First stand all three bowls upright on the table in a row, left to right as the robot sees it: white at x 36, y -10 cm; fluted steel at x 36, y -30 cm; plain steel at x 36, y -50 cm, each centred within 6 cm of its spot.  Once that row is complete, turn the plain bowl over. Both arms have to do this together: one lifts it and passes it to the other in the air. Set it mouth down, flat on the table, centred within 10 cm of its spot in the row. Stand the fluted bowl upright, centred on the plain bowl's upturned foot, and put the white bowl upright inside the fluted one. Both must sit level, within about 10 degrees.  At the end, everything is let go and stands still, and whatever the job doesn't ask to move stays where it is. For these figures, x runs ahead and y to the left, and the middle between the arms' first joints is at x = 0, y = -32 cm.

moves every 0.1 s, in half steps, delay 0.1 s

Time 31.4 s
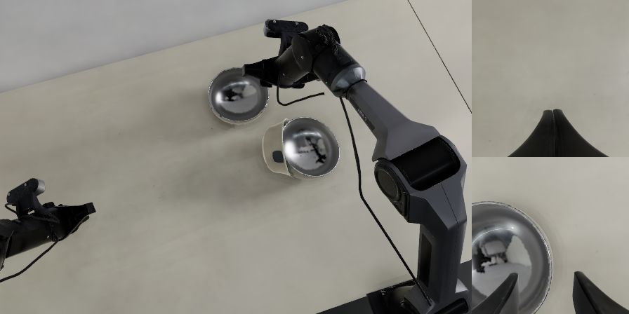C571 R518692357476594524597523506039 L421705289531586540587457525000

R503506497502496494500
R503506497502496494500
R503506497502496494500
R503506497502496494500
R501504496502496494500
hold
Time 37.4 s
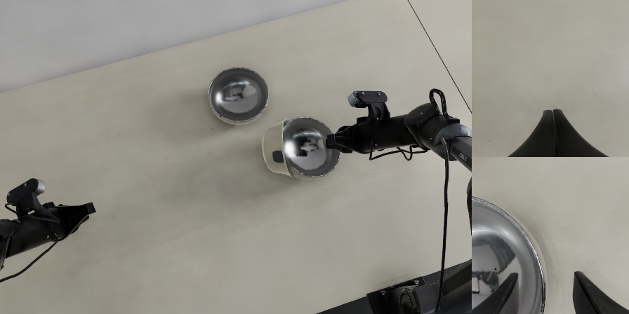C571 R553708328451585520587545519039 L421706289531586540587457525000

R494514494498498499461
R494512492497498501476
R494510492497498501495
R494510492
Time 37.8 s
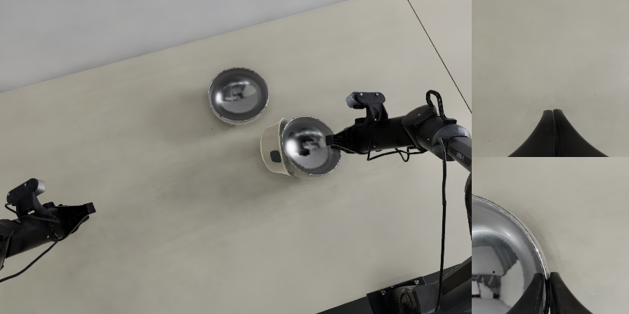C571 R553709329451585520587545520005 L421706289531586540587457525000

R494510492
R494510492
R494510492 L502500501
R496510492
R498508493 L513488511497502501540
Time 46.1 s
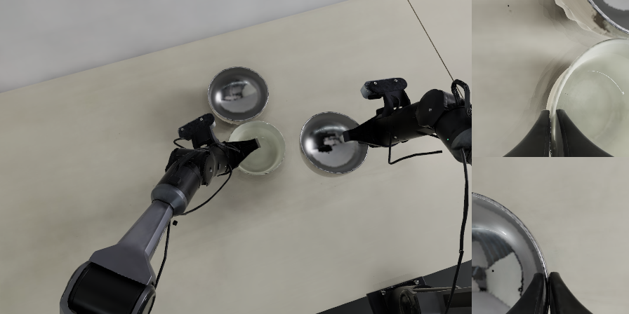C571 R564694326473594519595523522005 L497708322529587540588459525004

R505482510
R506482508
R506482508
R505482510
R505482510 L497496495
R506482508 L497492491
R506482508 L478478478
R505482510 L460464468
R505482510 L438458465
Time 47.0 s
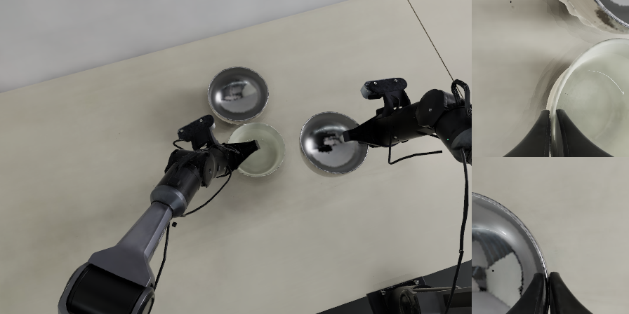C571 R564694326473594519595523522005 L496707318529588539588460525004

R506482508 L422458469
R506482508 L419464472
R505482510 L417476471
R505482510 L417484471
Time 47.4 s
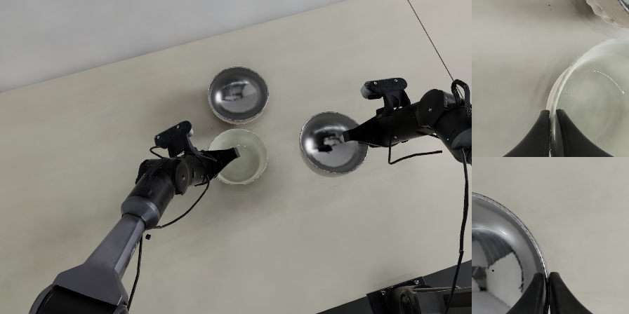C571 R564694326473594519595523522005 L485702314529588538588460525004

R506482508 L417488469
R505482510 L415490471
R505482510 L414488472
R506482508 L414490472
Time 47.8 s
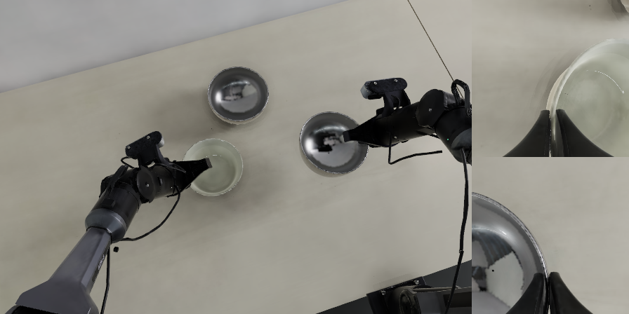C571 R564694326473594519595523522005 L472702308529588537588460525004

R505482510 L438490482
R505482510 L439492480
R506482508 L433494474
R506482508 L422496467
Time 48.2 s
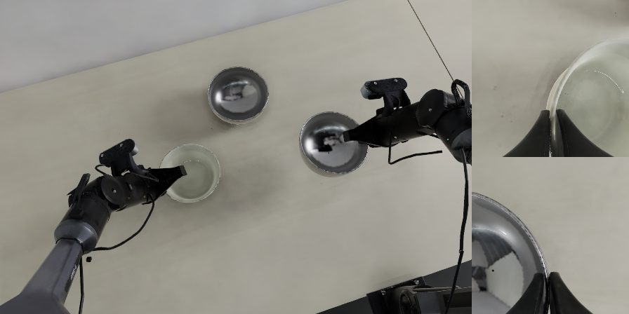C571 R564694326473594519595523522005 L461701305529587539588460524004

R505482510 L441494475
R505482510 L443494473
R506482508 L439494468
R506482508 L426496462
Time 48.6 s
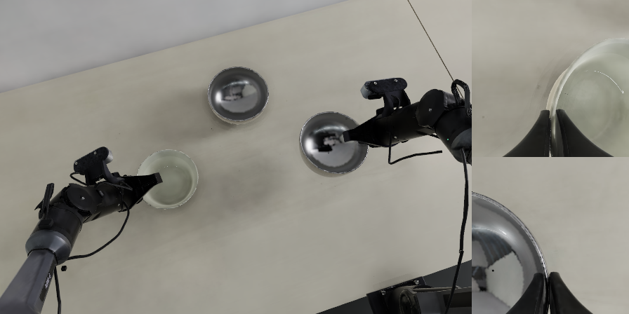C571 R564694326473594519595523522004 L448701301529587540588460524004

R505482510 L447496470
R505482510 L447498470
R506482508 L441500468
R506482508 L432502463
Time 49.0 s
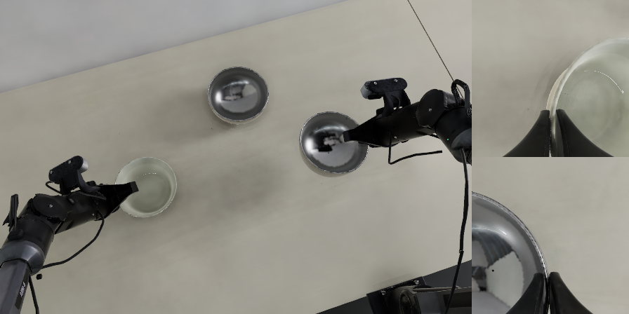C571 R564694326473594519595523522004 L439702297529587540588460525004

R505482510 L450500471
R505482510 L462506475
R506482508 L468510477
R506482508 L470512476500500494497
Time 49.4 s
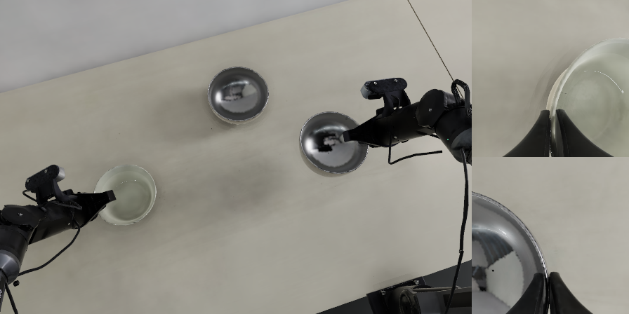C571 R564694326473594519595523522004 L429702294528587541588460524004

R505482510 L472516476498498493497
R505482510 L480516479498498493497
R506482508 L487514481497500495497
R506482508 L490514484497500495497
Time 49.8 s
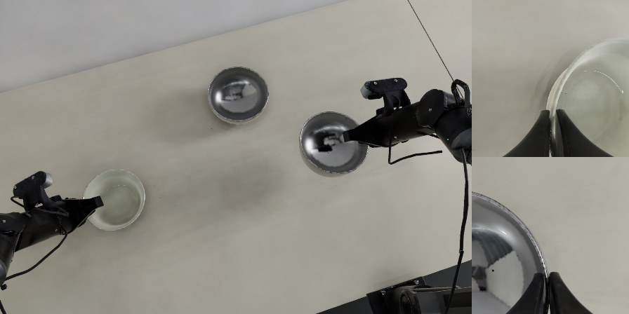C571 R564694326473594519595523522004 L424704292528587541588460524004

R505482510 L492514485497500495497
R506482508 L492514485496500492497
R506482508 L494514486498500493497
R505482510 L496510486498498493497
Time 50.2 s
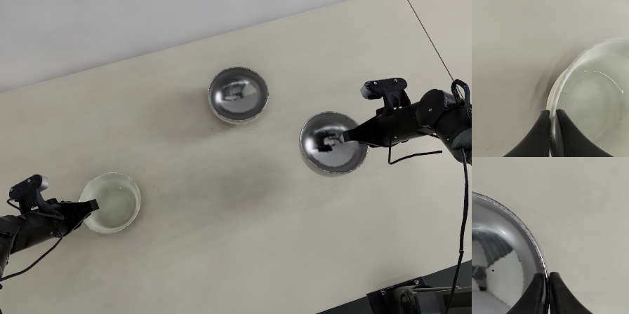C571 R564694326473594519595523522004 L421706290529587540588460524004

R505482510 L499506489498498493497
R506482508 L503504490498498493497
R505482510 L506504489498498493497
R505482510 L507504492
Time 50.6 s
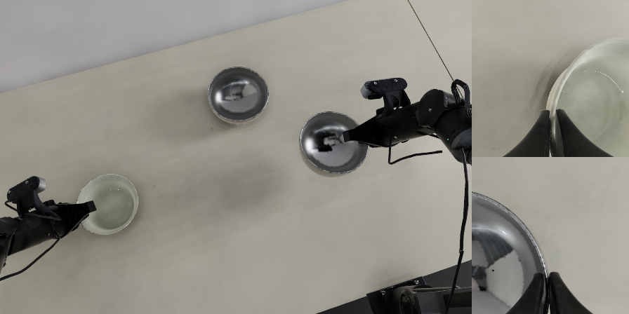C571 R564694326473594519595523522004 L420706290529587541588459524004

R506482508 L507504492
R506482508 L507504490
R505482510 L507504490
R506482508 L506504489
R505482510 L505504491
R505482510 L505504491
R506482508 L507502492
R506482508 L507502492
R505482510 L507502492
R505482510 L507502492
R506482508 L507502492
R506482508 L505502491
R505482510 L504502493
R505482510 L501502496
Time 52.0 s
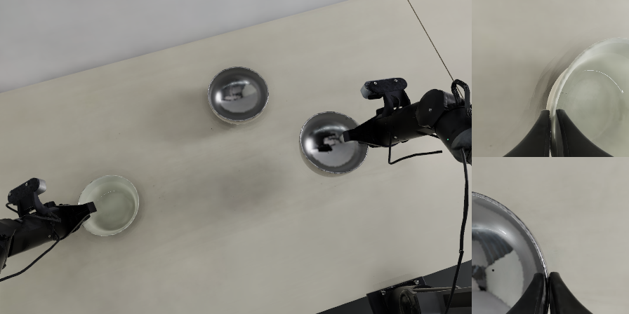C571 R564694326473594519595523522004 L421707289530586540587458525004

R506482508
R505482510
R505482510
R506482508
R505482510
R505482510
R508482509
R496482507 L500502500
R486482506 L500506500
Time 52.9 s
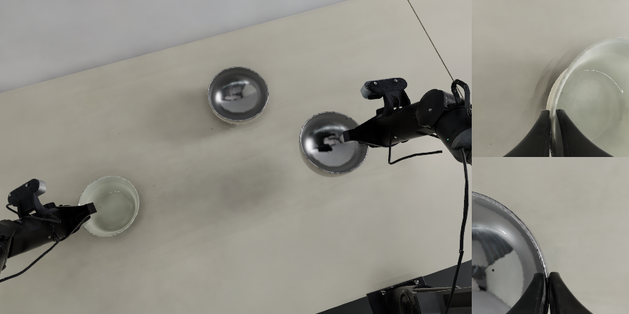C571 R564694326473594519595523522004 L421707289531586540587457525004

R460488502 L500512500
R437494499 L500516500
R432512497506502500497 L498514499
R434528498506502500497 L495510503
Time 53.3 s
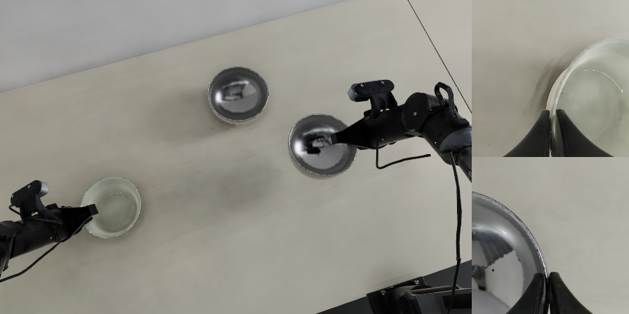C571 R555695324473594519595523523004 L422709288533586539586456525004

R455524502 L492506504
R469530505504502499497 L492504504
R477534507506502500497 L492504504
R487532508506504500497 L493502502501500504527
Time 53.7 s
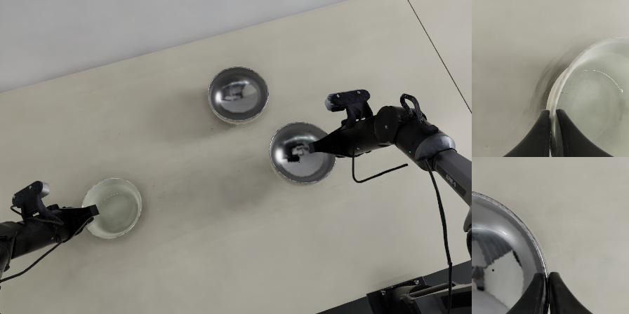C571 R549700323473594519595522524004 L422709288533586540586456525004

R491526510508504501497 L491502501501500504527
R494514511508504501497 L490488499501500504518
R496506511508502501497 L487474496
R498498512 L484448491
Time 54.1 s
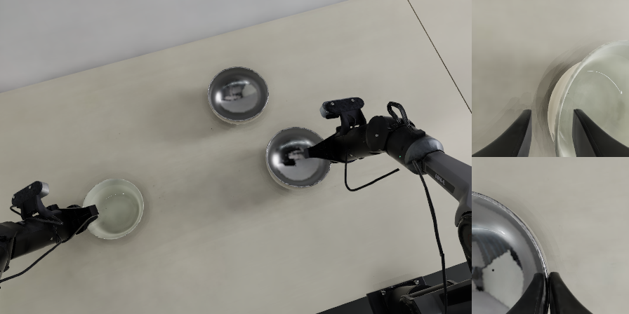C571 R548706322474594521595521522004 L422709288533586540586456525030

R497496510 L482424486
R498496508 L484438491
R499496508502500501527 L485442493
R499496508502500501527 L486444491
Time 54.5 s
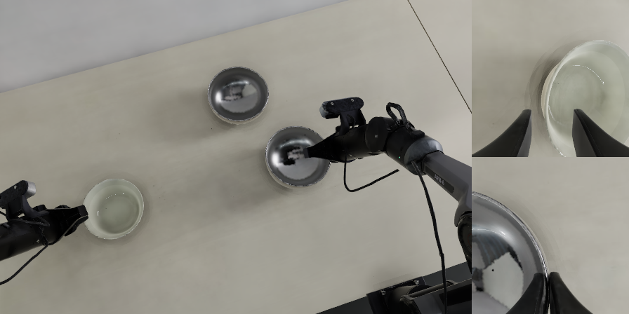C571 R547706323474594522595521523008 L420700286533586540586456525030

R501486504502500501518 L485450493
R501474503 L487462496
R504448501 L490480499
R504424501 L491488501
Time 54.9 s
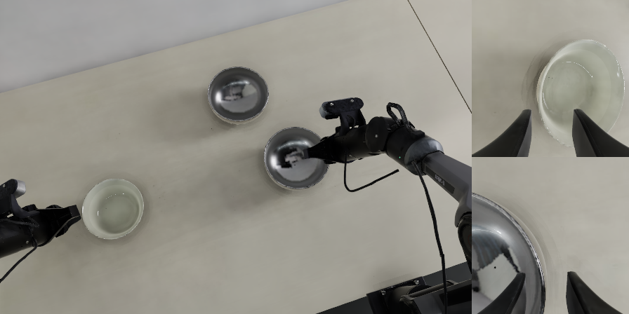C571 R547705322474594521595521523029 L419693285533586539586456524030

R496414518503502499500 L492490504
R490416532 L492490504
R473434550503506499511 L492490504
R462450559501506498511 L492490504
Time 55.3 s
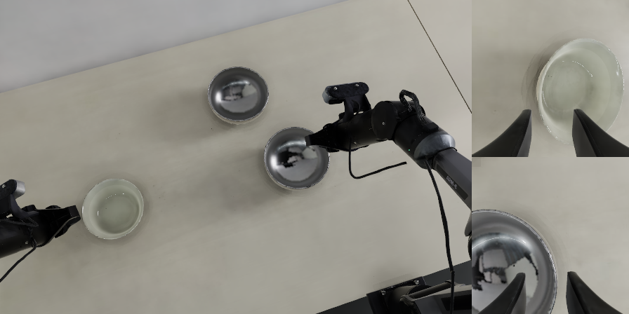C571 R546693326473594522595522522032 L419693284533586539586456525030

R460468559500506500505 L492490504
R458480560499506497500 L492492504
R453486562499506497500 L495496503
R451488562499508497500
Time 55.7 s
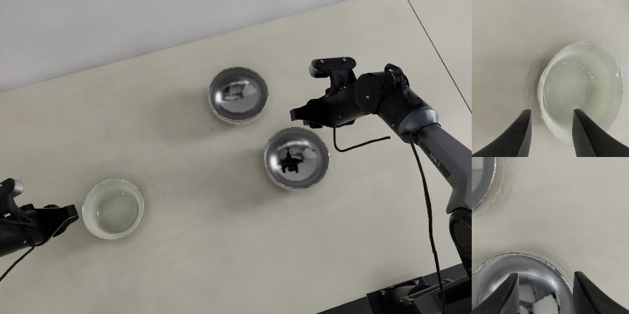C571 R537688337474594522596522519039 L418692285532586540587457524030

R449494561501508498500
R447498559501510496500
R449500555501508496500
R469498536501506496500
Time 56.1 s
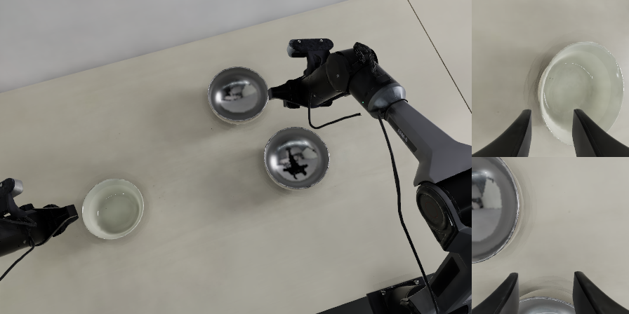C571 R527689346475594522597522514039 L418692285532586540587457524030

R476500530503506499500
R476500528503506499500
R476500530503506497500
R477500526503506497500
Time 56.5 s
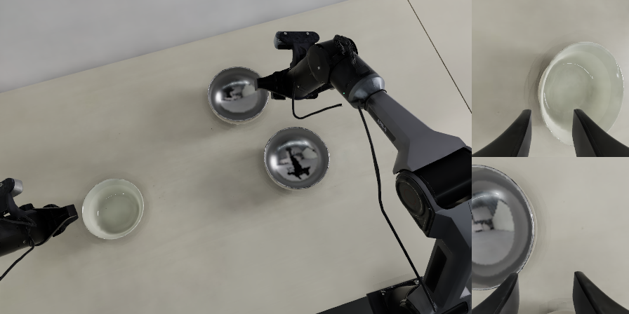C571 R523691350476594523597522512039 L418692285532586540587457524030

R483498522
R488496519
R496494513
R496492513
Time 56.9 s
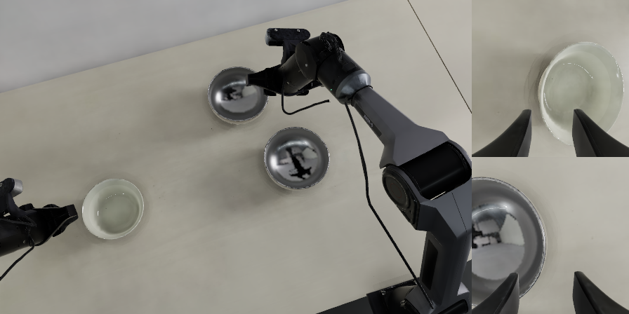C571 R520693353477595523597521510039 L418692285532586540587457524030

R493494515503504499500
R491496516
R489496513
R494494511
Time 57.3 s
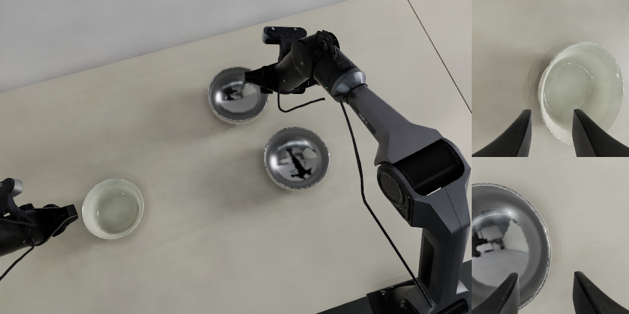C571 R518693354477595523597522509039 L418692285532586540587457524030

R499490508
R502488507
R504488508
R504488508
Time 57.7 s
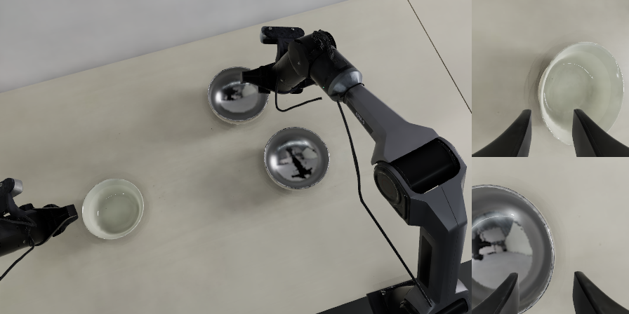C571 R517694354477595523597522509039 L418692285532586540587457524030

R504490508
R504490508
R504490508
R504490508
R504490508
R503490505
R501494503
R499496502
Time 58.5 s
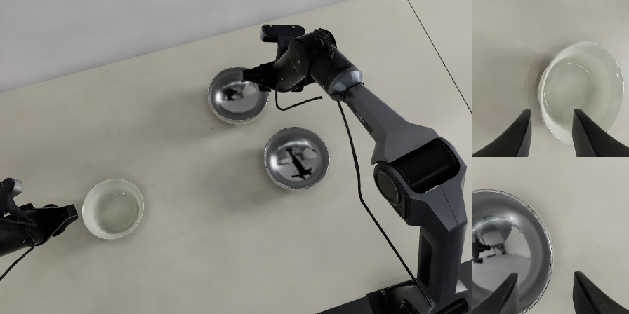C571 R518693355478595524597521509039 L418692285532586540587457524030

R500496500
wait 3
R497506501
R497518503
R494542506
R490564511
R490574511
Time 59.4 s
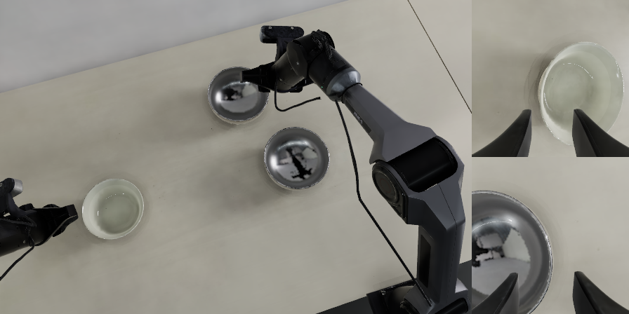C571 R517696356478595524598520508039 L418692285532586540587457524030

R490572511
R493552508
R494536506
R494518504504502501461
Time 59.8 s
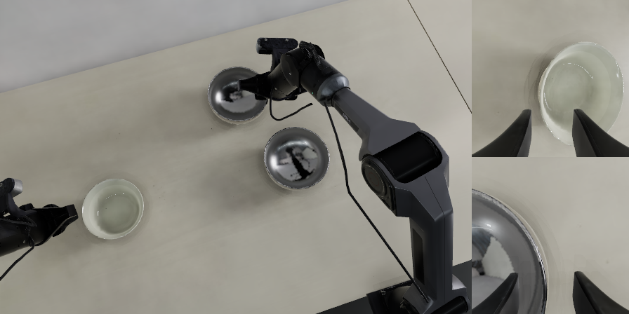C571 R516706357479595524598520508039 L418692285532586540587457524030

R495510503504500501461
R496506501502500501476
R497504501500500500495
hold
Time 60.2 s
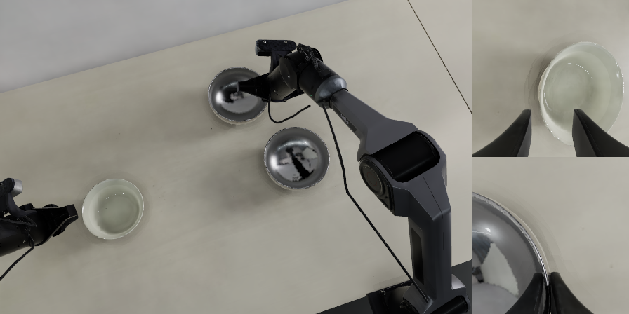C571 R516708358479595525598520508005 L418692285532586540587457524030

hold
R496494492
R492484485
R481470460
R473458441
R473456447
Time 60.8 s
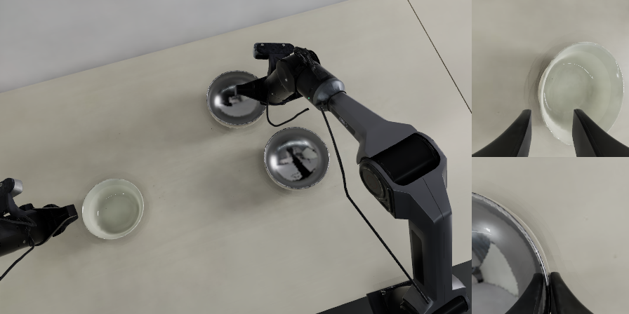C571 R514707354480595523598519508005 L418692285532586540587457524030

R472460445
R470468436
R468474431
R463478431505502504496
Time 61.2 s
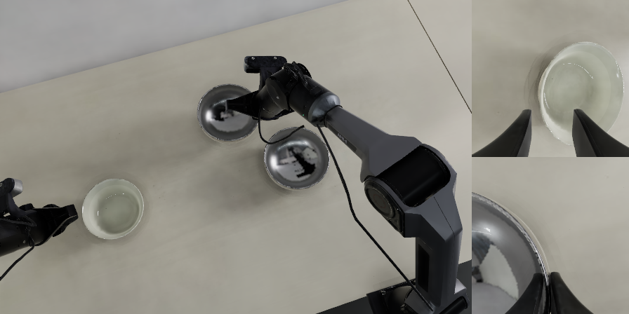C571 R510703343481596522598518508005 L418692285532586540587457524030

R459480430506502506496
R459482430506502506496
R460486428506502506496
R460490428504502506496
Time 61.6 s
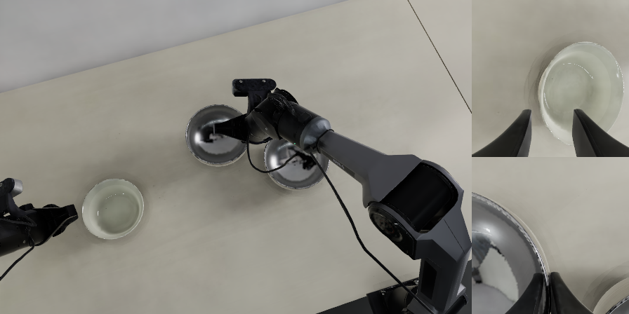C571 R504702328481596523598517508005 L418692285532586540587457524030

R463494433504502506496
R474492458504500506496
R477496467504500506496
R478498472504500506496
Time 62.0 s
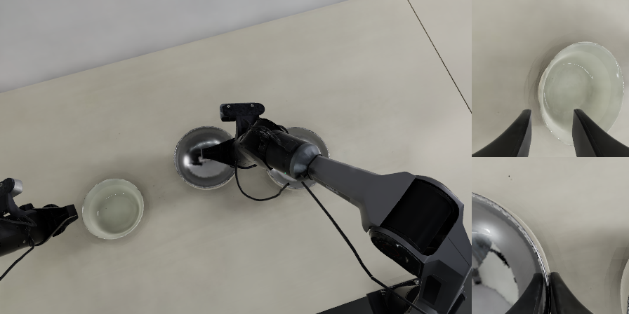C571 R499703318482596523598517508005 L418692285532586540587457524030

R479500472504502506496
R481500473504502506496
R484496478504500506496
R486494485504500506496
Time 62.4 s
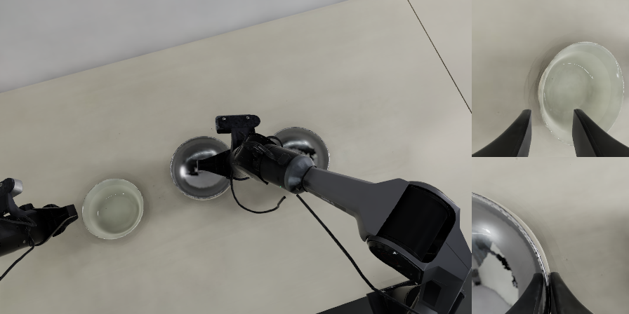C571 R497705313482595524598516508005 L418692285532586540587457524030

R487494489504500506496
R487494489504500506496
R487496489503500505496
R489498490503500505496
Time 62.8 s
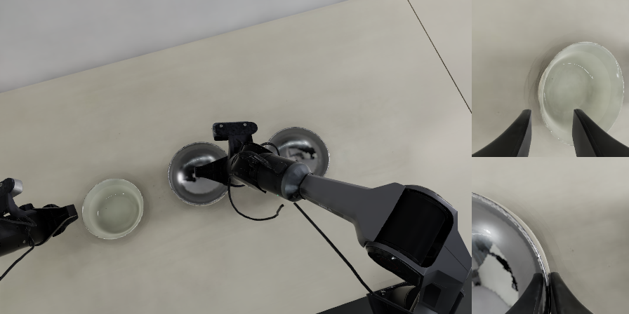C571 R496706311482595525598516508005 L418692285532586540587457524030

R489496494
R492496498
R494494500
R496494501
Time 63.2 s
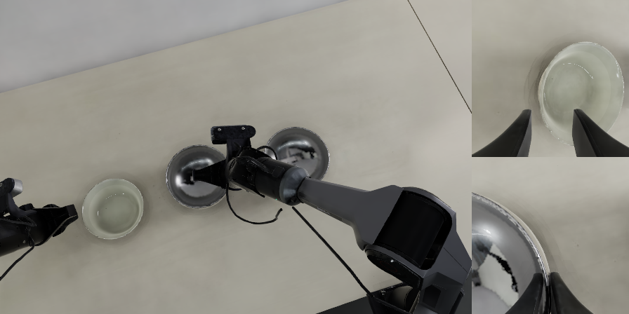C571 R495707309482595525598517508005 L418692285532586540587457524030

R496494501
R496494501
R495494503
R495494503
R496494501
R497494501
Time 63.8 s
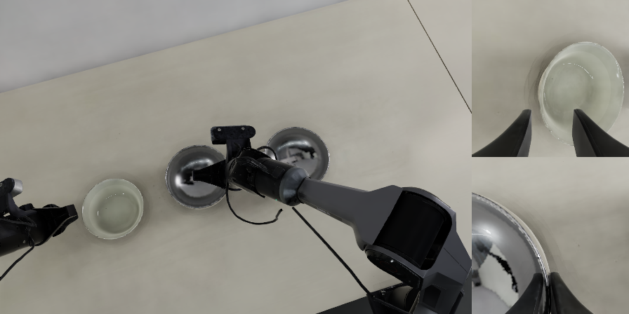C571 R495707309481595525598517508005 L418692285532586540587457524030

R497494501
R497494501
R497492501
R497492501
R497492503
R497492503
R497492501
R497492501
R497492503
R495492503
R497492503
R497492503
R495492503
R495492503
R497492503
R497492503
R495494503
R495498503
R494500504503500505496
R494502504502500507496
R495502503
R497502503
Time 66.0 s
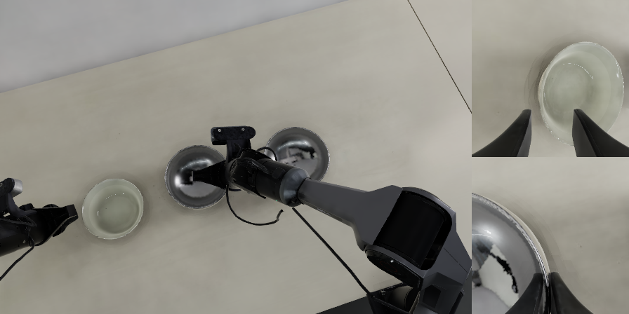C571 R494707309479594526598519508005 L418692285532586540587457524030

R497500501501500503526
R498500499501500503526
R500500500499500502518
hold
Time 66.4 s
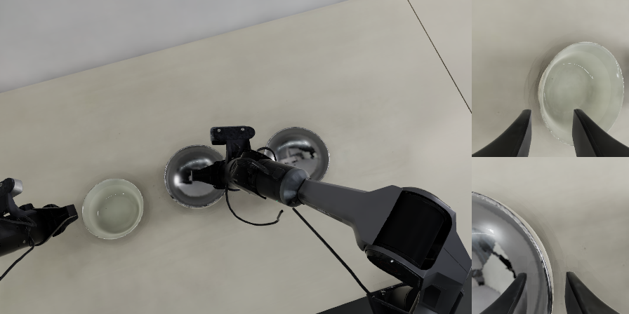C571 R494707310478594526598520508029 L418692285532586540587457524030

hold
hold
hold
R503496497
R503490497
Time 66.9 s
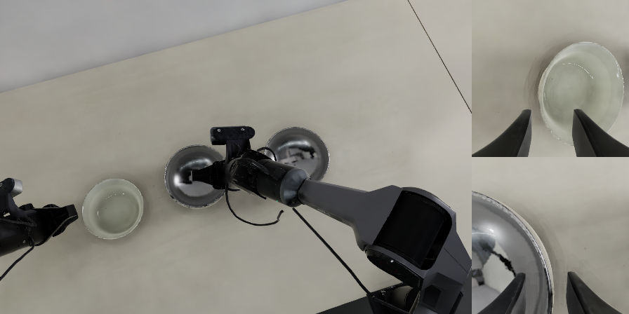C571 R494707310478594526598520509029 L418692285532586540587457524030

R506466496
R509444492
R521428494
R530420499
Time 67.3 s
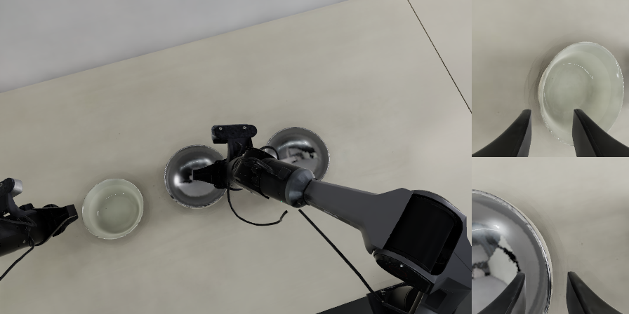C571 R495702309478594526597520509029 L418692285532586540587457524030

R550436514499498497511
R567454526497498495511
R565472525497496495505
R572486523495496496500
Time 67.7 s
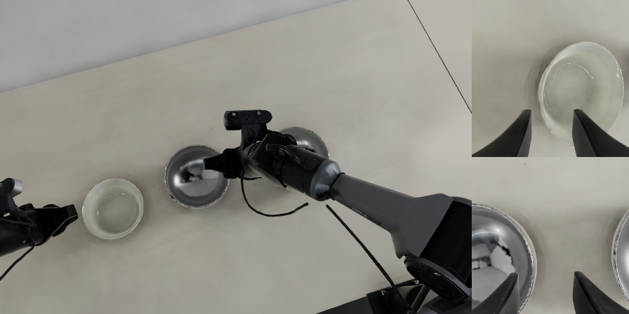C571 R502692311478594526597520510039 L418692285532586540587457524030

R577494521495496496500
R581496522495496496500
R584498521497496497500
R584500519496496499500
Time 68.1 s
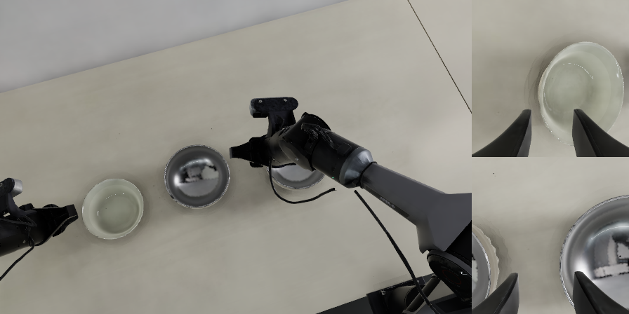C571 R514690316478595524597519512040 L418692285532586540587457524030

R583502516496496499500
R582502512497494501500
R583504510
R580504507501496503500
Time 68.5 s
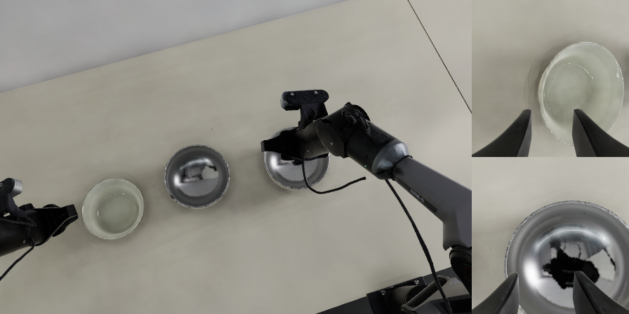C571 R529691318478595521597519513040 L418692285532586540587457524030

R551502506
R542502505504498501500
R539504504503498503500
R541504503
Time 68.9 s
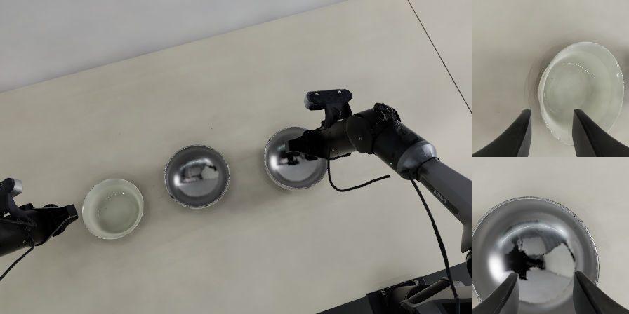C571 R538692319477595521597520515040 L418692285532586540587457524030

R535504503503498503500
R528502503
R524500504
R520500502
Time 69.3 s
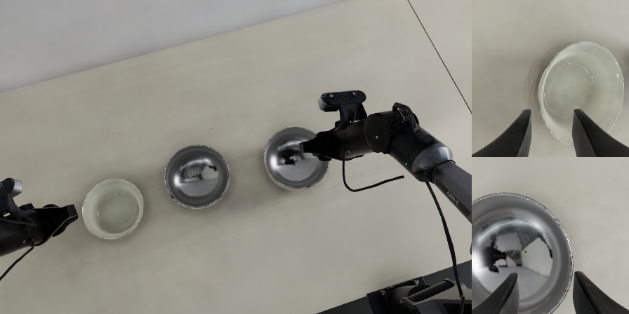C571 R545693319476595521596521517040 L418692285532586540587457524030

R518500502
R516502501504500501500
R516500501
R514500502
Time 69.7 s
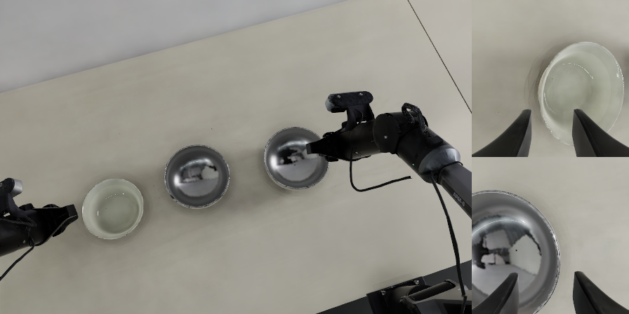C571 R547693319476594522596521517040 L418692285532586540587457524030

R508498502
R504498501
hold
hold
